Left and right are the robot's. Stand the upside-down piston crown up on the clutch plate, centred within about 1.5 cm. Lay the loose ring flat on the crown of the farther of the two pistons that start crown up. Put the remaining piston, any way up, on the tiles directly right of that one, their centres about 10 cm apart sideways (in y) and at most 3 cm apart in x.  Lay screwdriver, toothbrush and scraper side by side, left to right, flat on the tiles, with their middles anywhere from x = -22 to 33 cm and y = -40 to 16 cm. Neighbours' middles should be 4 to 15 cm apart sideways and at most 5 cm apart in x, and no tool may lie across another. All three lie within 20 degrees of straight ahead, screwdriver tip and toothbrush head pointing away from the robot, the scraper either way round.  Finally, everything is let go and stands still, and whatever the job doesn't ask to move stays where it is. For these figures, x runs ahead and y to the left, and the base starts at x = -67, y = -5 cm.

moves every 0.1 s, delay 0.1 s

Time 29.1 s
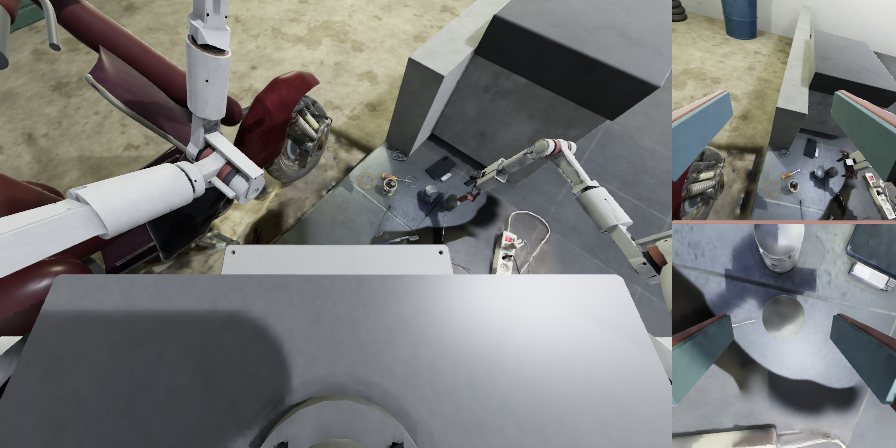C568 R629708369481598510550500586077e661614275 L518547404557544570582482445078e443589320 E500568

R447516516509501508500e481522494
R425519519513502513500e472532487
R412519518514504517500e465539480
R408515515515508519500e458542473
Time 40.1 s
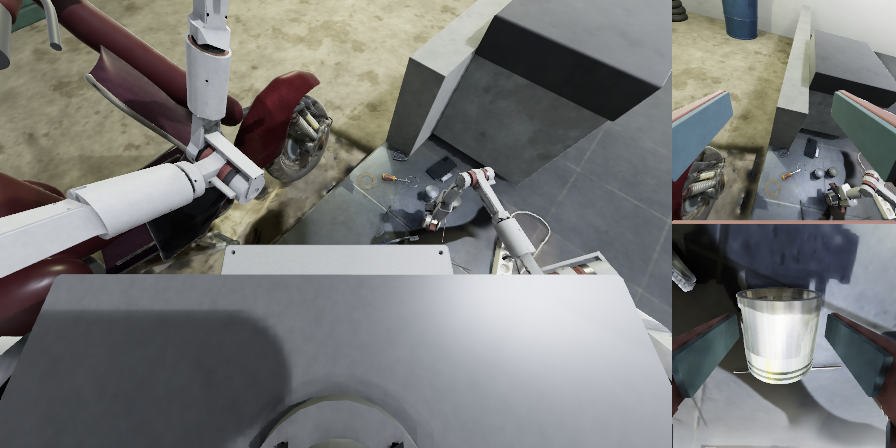C568 R603731345503600499534500594070e631639265 L518547404557544570582482445078e443589320 E500568

R502500498506501517500
R503501498506501516500
R503501498506501516500
R502502498506501517500
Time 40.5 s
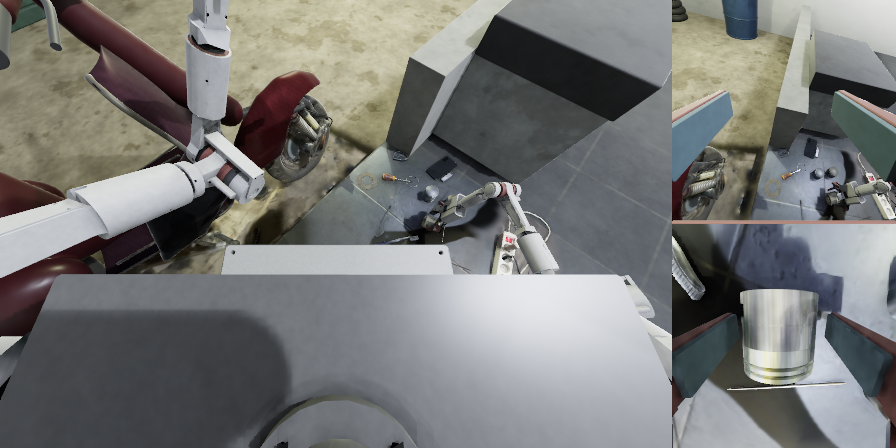C568 R602731346477597509534500594070e638638254 L518547404557544570582482445078e443589320 E500568

R501502498506500517500
R502501498505500517500
R502501498505501517500
R501501499506501517500
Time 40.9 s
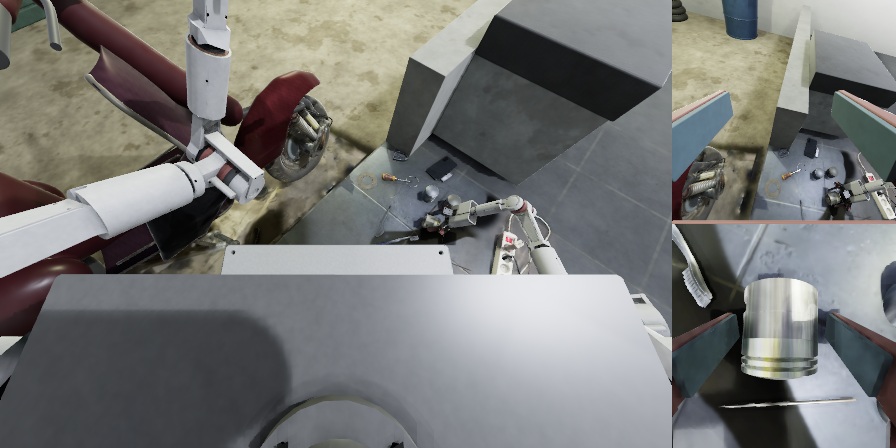C568 R602730346452586517533500594070e640638247 L518547404557544570582482445078e443589320 E500568

R500501499506501517500
R500500500505501516500
R500500500503501509460
R500501500501501502460
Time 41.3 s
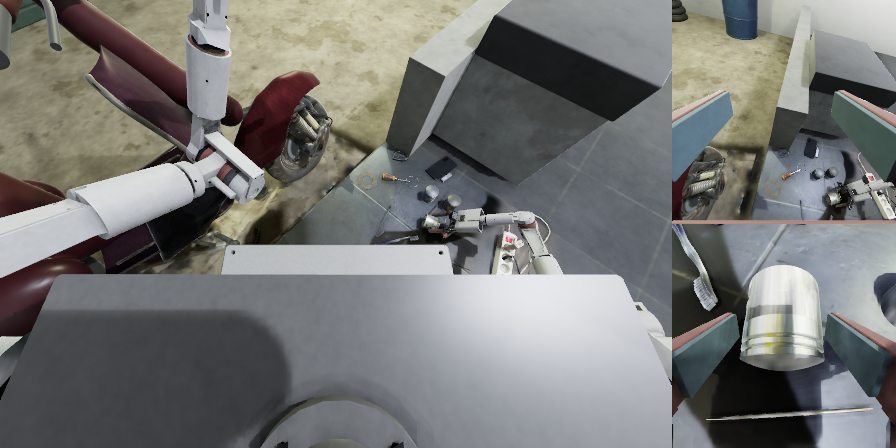C568 R602731345434572523534501594065e639639247 L518547404557544570582482445078e443589320 E500568

R500501500500500500460
R500500501500500500460
R500500500500500500460
R500500499500500500460
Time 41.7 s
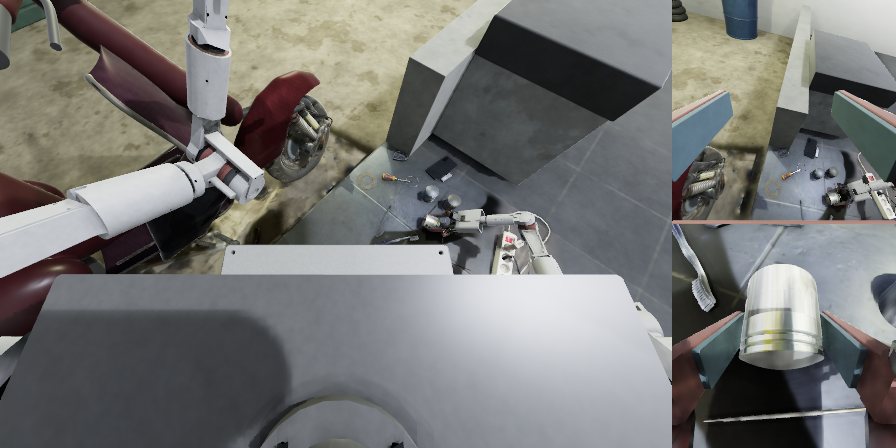C568 R602731345434571524535500594059e639639247 L518547404557544570582482445078e443589320 E500568

R501494500
R502488499
R502487499
R502489499
